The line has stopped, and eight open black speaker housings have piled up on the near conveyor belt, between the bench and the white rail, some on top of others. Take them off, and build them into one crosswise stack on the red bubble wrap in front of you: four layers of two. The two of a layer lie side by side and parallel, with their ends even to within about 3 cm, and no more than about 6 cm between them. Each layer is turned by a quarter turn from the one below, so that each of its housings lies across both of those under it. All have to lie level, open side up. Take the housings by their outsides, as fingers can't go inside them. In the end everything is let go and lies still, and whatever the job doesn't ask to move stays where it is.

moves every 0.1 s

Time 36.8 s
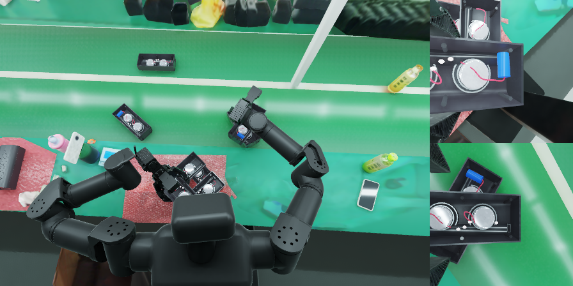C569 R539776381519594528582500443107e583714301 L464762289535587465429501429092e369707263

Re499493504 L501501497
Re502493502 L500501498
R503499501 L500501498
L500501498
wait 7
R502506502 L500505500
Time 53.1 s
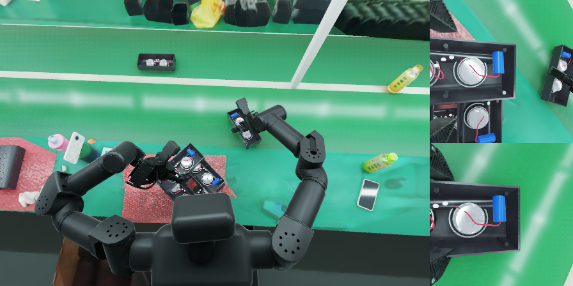C569 R535803387483593532589500545092e582704305 L465751318538587532570496429109e373708271

R493457500e513491496 L498468504
R494465500e509496496 L498477504
R495481500 L499489502
R497492501 L499496502
R500497502
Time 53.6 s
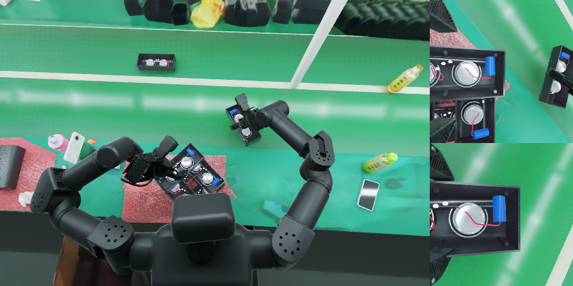C569 R533792386483593533589500546092e585702304 L465742319537586534571497429109e373703274

R500497502
R500496502
R500496503
R500497502
R500497502
R500498502
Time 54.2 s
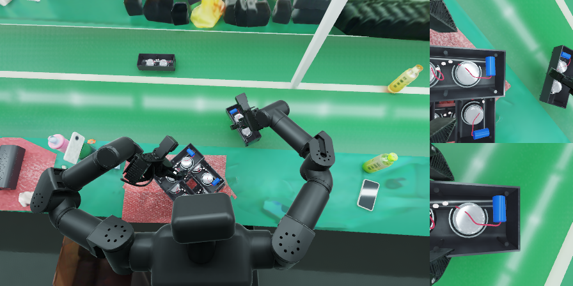C569 R533792386483592534589500545092e586701304 L464743319537587533571497429109e373703274

hold
hold
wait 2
R501496495500497500490 L496500500
R502493490500495500490 L491500500
R505485480500490499490 L482500500
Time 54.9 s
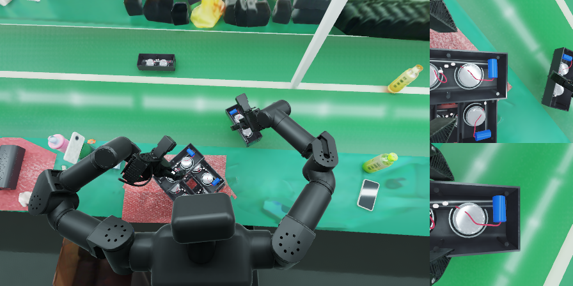C569 R533789383481592533586500550092e589699302 L462743319537587533570497429109e372702271

R507480471500486499490 L476499500
R508470459500481500490 L467498501
R510465451500477500490 L462498501
R508462446501475500490 L454498501
R505462445501474500490e533484467 L451499500e484465448
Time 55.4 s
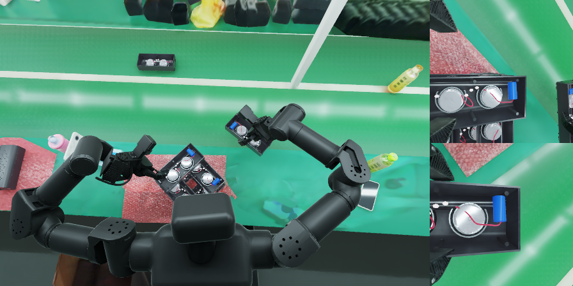C569 R536774360470592523561500579092e605690291 L444742320538586533570496429109e365698257

R499463442500474500490e528487468 L447499500e492499460
R495463442501474500490 L443499497e498517466
R490466441501474500490 L438499497e500521459
R487468442501474500490 L431498497e501514449
R479472443501473500490 L430498495e502509447
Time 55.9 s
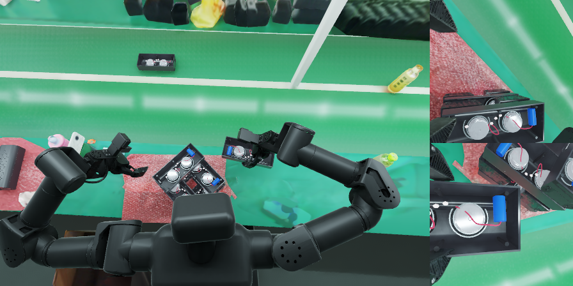C569 R531756331462592506517501598092e615683278 L423741322539586534570497428109e363699241

R474474444501474500490 L430498492e503503447
R466479446500474500490 L436498490e503498453
R462482449501474500490e489500519 L444500489497500502500e504494461
R454487453501473500490e478504533 L460503491497500502500
R449493454500473500490 L475504495
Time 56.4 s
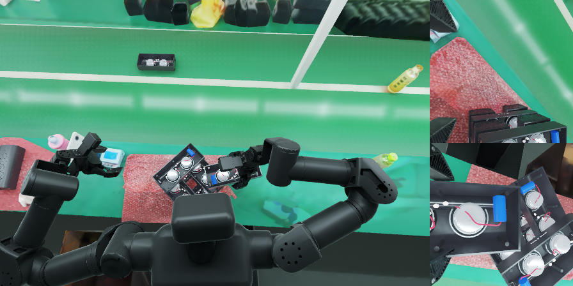C569 R512747305463592489471500596092e609681285 L400740320537587533570497429109e364699225

R445499459500473500490 L489502497
R443502463500473500490 L496501499
R448504471499476500490
R454506476499480499490e448509535
R466506485500486499490e459510524
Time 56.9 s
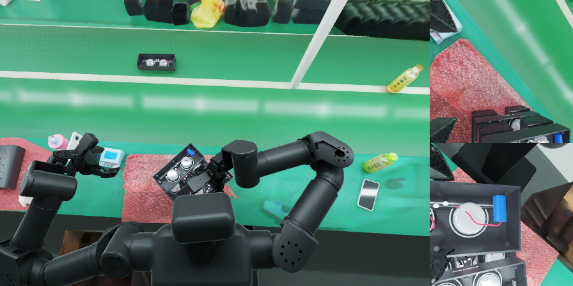C569 R486748291471593476435499576092e587682306 L398740320537587533570497429109e364699224

R474506486499489500490
R488504493499494500490
R497503496
hold
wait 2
R500506500
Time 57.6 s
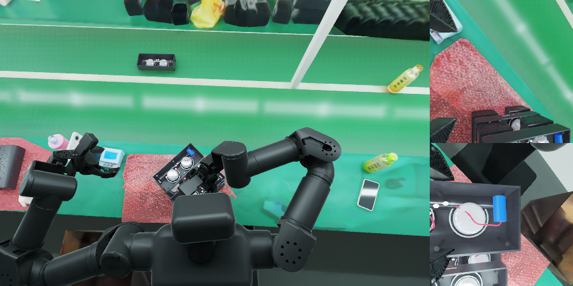C569 R481749289473593474430500571092e580684309 L398740320537587533570497429109e364699224

R500511500
R500519499
R501525499
R501523498
R502518497
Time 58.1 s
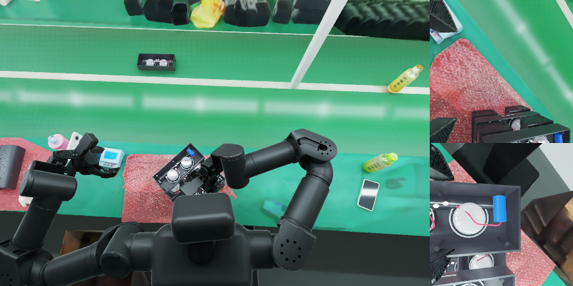C569 R481758289473593474430500571092e580687309 L398740320537587533570497429109e364699224

R501510498
R501506498
R500503500
R500502499
hold
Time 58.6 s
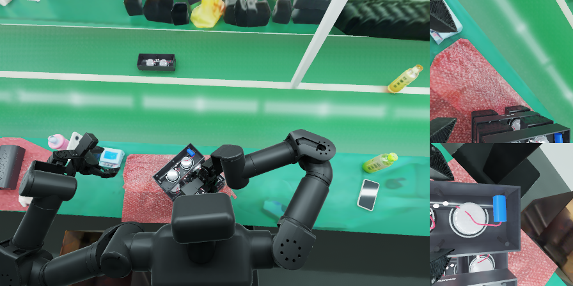C569 R481760289473593474430500571092e580688309 L398740320537587533570497429109e364699224

hold
R500501499499500500516
R500500499499501500516
R501500499500501500514
R501500499500500500508
